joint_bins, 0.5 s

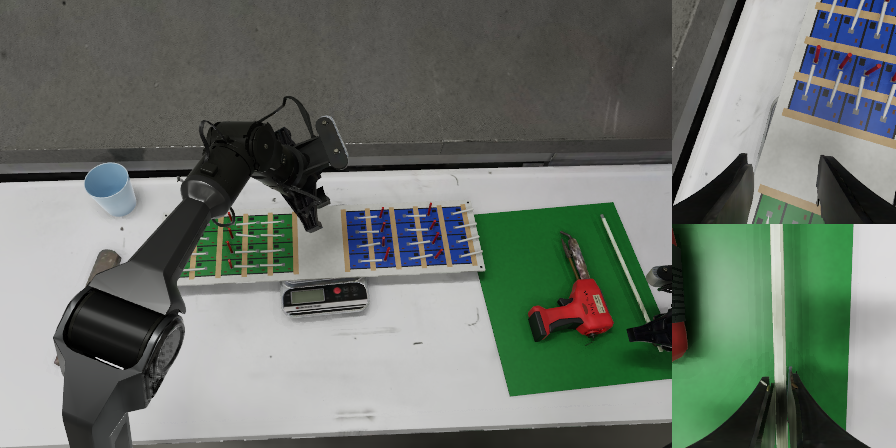R joints -44 99 -50 20 37 -64, 256 -477 31, 22 3 -98, 12 -99 0, 6. L joints -20 115 -101 -20 57 61, 444 62 162, 30 -38 -88, -93 -30 -18, 34. Camera -22 42 871, 50 -1 -87, -1 -100 1

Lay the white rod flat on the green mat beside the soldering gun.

128 132 132 132 120 123 0 128 128 128 128 128 128 93
